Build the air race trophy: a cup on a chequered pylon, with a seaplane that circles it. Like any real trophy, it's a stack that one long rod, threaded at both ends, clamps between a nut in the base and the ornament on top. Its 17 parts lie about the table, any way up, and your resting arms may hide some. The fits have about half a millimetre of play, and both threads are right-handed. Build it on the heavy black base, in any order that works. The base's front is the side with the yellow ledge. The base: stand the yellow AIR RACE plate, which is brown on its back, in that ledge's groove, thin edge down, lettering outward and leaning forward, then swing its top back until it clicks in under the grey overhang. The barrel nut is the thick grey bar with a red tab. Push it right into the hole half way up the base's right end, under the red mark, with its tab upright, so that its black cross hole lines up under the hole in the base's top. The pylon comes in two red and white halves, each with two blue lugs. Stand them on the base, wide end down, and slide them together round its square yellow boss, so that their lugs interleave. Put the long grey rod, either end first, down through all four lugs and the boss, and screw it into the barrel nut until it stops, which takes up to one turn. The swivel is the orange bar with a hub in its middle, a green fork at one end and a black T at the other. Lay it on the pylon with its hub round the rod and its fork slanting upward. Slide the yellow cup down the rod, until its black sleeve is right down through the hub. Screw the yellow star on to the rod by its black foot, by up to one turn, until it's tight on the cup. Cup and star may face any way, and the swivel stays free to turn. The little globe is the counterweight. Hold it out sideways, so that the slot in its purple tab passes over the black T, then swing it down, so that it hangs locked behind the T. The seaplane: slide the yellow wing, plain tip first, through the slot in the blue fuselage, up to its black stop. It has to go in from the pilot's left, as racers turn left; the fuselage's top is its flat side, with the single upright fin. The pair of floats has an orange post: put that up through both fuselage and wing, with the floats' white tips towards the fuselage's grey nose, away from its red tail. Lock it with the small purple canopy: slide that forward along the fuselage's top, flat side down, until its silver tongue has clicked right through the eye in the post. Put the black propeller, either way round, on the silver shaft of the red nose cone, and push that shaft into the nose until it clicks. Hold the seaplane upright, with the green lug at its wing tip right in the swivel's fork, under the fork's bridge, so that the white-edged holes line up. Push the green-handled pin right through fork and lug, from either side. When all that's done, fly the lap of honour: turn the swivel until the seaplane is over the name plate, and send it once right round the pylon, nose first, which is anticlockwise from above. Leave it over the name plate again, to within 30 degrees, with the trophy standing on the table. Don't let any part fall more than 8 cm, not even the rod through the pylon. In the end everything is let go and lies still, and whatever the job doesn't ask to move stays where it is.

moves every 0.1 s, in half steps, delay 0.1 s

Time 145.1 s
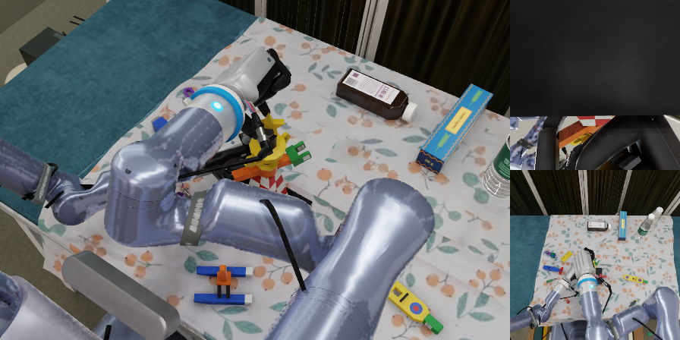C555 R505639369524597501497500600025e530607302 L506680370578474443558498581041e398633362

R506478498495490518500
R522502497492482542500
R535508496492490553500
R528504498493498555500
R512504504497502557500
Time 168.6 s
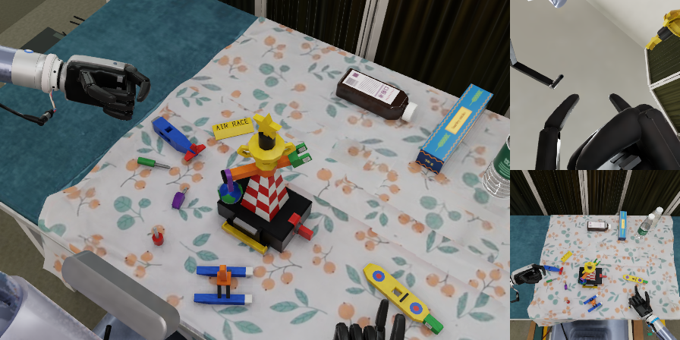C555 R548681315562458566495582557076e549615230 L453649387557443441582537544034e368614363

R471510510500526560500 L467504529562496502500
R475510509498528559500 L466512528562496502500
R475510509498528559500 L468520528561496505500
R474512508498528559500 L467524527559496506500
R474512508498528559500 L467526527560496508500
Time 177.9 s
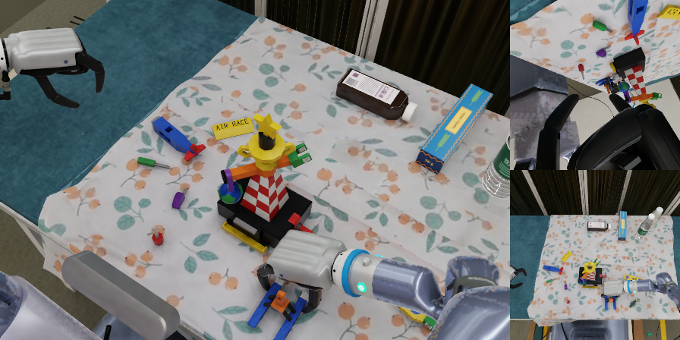C555 R514703330471586457417501556061e550609277 L434667405552569449582476552035e351617342

R504488507500500500522 L604550527521512520500
R509474513500500500506 L602550530521510520500
R512464518 L600550532520510523540
R511462519 L602552530520510523540
R523468513515484483500 L602550533521510520540
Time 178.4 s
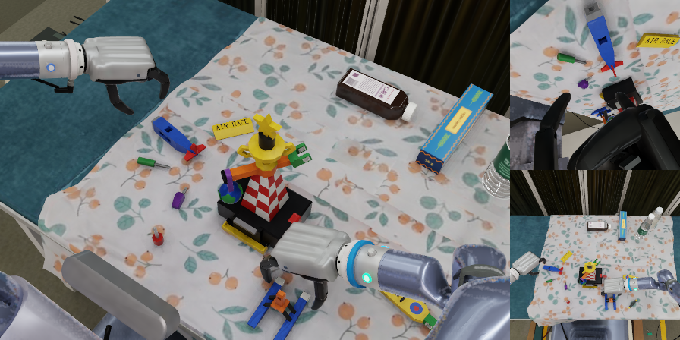C555 R516698332472585456417502556076e551604278 L459679413533585459590484541068e366620357

R537474509528468467500 L602552530519512521527
R544476504531462460500 L601552529519512521516
R545478506531460460500 L603550528519514521506
R544478504529458461500 L603550528519514521500
R544478504528456462500 L603550528519514521500
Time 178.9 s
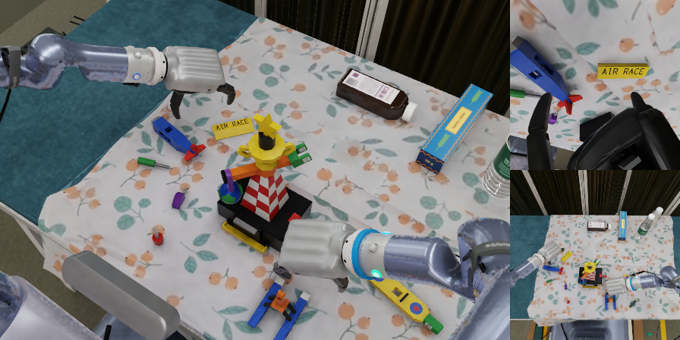C555 R526693333514597479406520528076e554593276 L484692422513595472596496529091e389621369

R544478504528454462500 L563530511511510512500
R544478504526454463500 L524510496
R544478504525452466500
R542478506525450466500
R540478502525450469500e499470496
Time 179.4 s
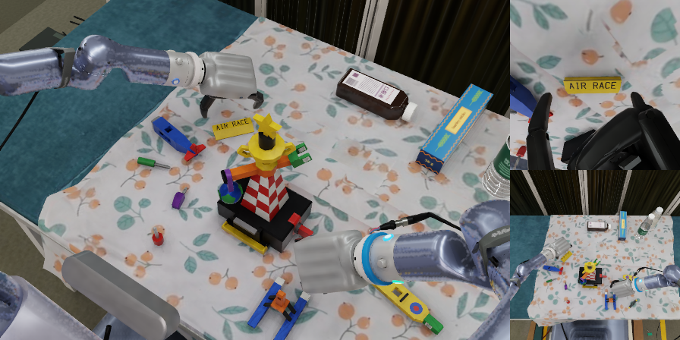C555 R537689334546587516412548495076e555584273 L492696423506597476597500525091e404623370

R542480501523450470500e500474493
R534486494528454474500
R524488489538454477500
R519492482539460479500
R522494483540462478500
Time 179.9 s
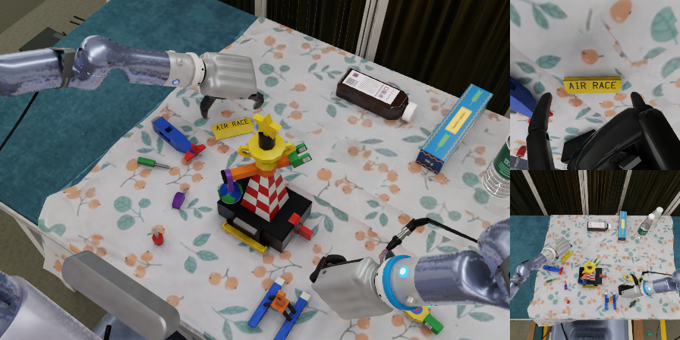C555 R544685333548563561434572478076e557583264 L492696423506597476597500525092e404623370

R519494485539460476500
R522494483539462476500
R517494486538460474500
R521496484537462473500e497534449
R519494485539462472500
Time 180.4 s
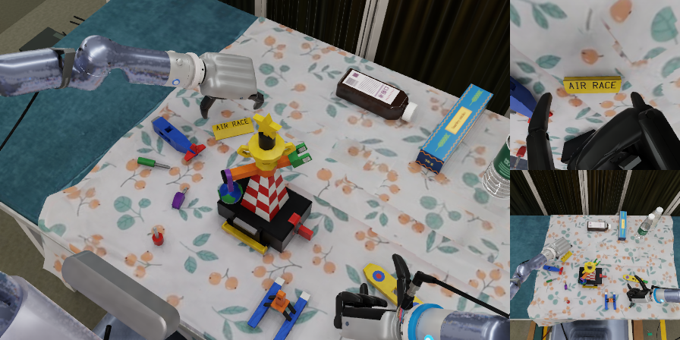C555 R548683329526524593462592487076e559590249 L492696423506597476597500525092e404623370

R522494486536464471500
R515498490521480484500
R508500497505498497500
hold
hold
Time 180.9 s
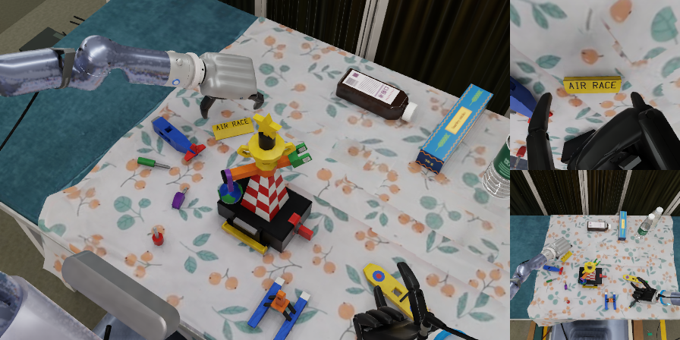C555 R550683328513506599475597497076e558595243 L492696423506597476597500525092e404623370

R503498498
hold
hold
hold
hold
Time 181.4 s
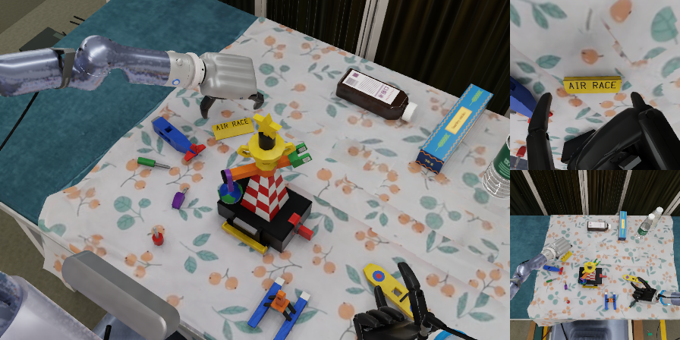C555 R551683327513506599475597497076e557597242 L492696423506597476597500525092e404623370

hold
R507496496516482487500
R513494491530464473500
R522500486533462466500
R518498488532462464500
R518496488532464464500
R519496489530464463500
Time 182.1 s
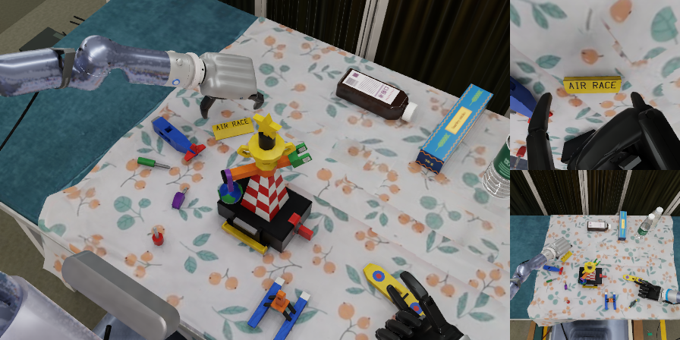C555 R554681325474479594503597522076e555604240 L492696423506597476597500525092e404623370

R518496488529464461500
R518494491529464461500
R519494489529466461500
R518494491528464459500
R517492493526464456500
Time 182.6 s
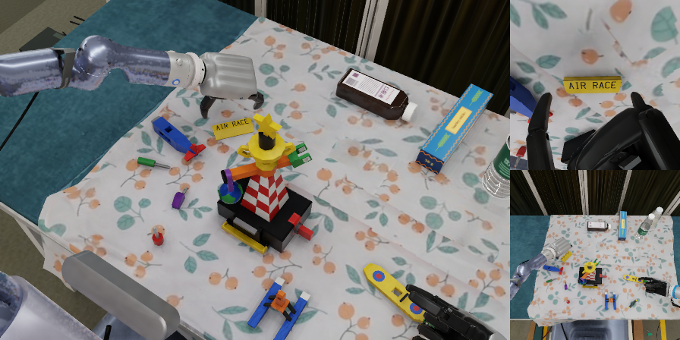C555 R559680321435474571525582552076e554611241 L492696423506597476597500525092e404623370

R516492494526466456500
R517492493525466454500
R516494492525468454500
R516488494525468452500
R516486492525470452500
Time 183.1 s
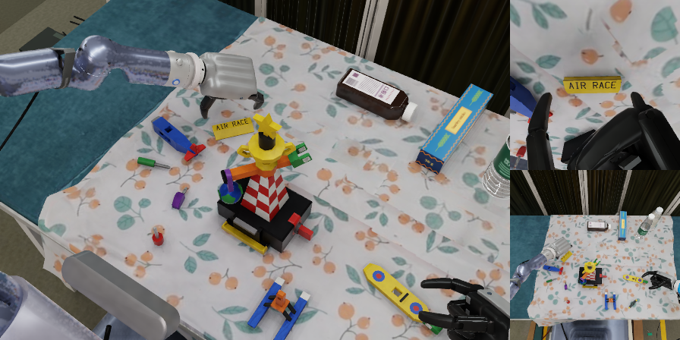C555 R562678318409495541533553578076e553612241 L492696423506597476597500525092e404623370

R514482496527474451500
R511478498530478451500
R508474497532478450500
R508474497532480450500e483496449
R506474498530484448500e479498447
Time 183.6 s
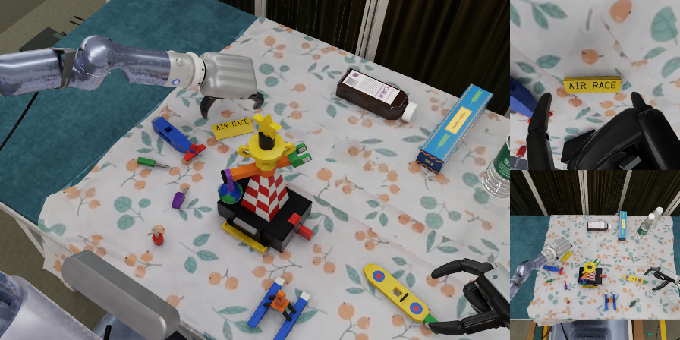C555 R564672317408531522527514595076e550612230 L492696423506597476597500525092e404623370

R506474498528486448500
R507474496525488445500
R506474498527490443500
R505476497525492445500
R505476497524494443500
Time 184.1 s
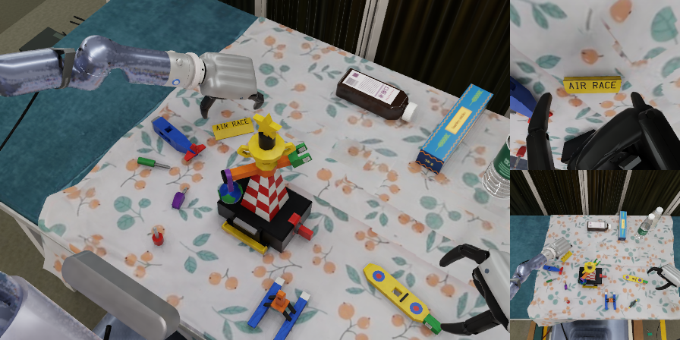C555 R565666317431569524513479597076e542615219 L492696423506597476597500525092e404623370

R503484498514498467500
R499494498506502494500
R503500501
hold
hold
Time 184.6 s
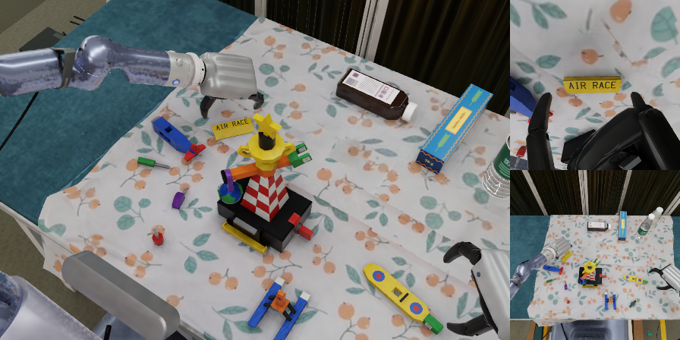C555 R566664317441576528508472596076e536619214 L492696423506597476597500525092e404623369

hold
L502514496
L503524493499500498500
L503522491
L503516493
L502516496499500498500
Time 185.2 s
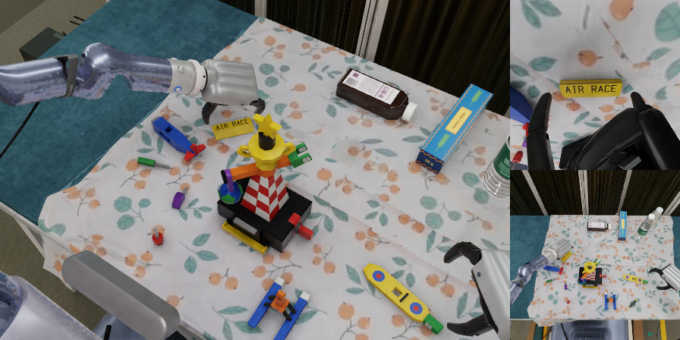C555 R566664317441576528508471595076e536619215 L492700422507597476597499525092e406626367

L503516493
L503514493
L502510496
L502510496
L501510494
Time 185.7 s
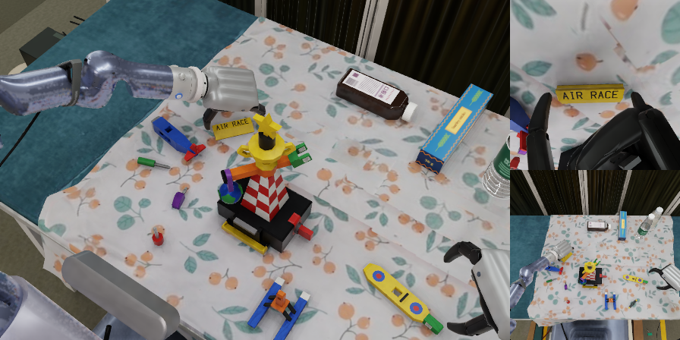C555 R566664317441576528508471595076e536619215 L493703421507597476597499524092e408629365

L499506496499500498491
L501502497499500498491
L498502501499498498493
hold
L497502499497500499460
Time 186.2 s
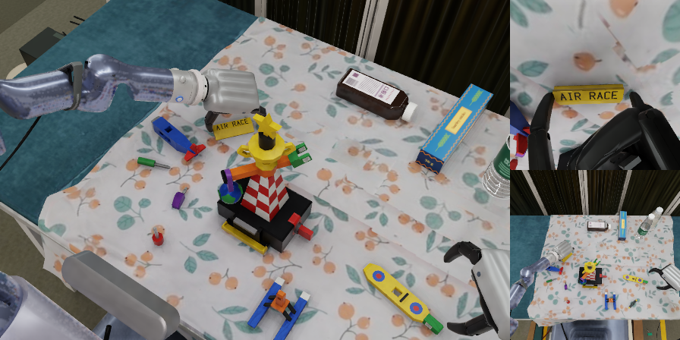C555 R566664317441576528508471595076e536619215 L493703421508597476597498524086e408629364

L496502501498500501460
L498502501500500500460
L498502501500500500460
L500502500500500500460
hold
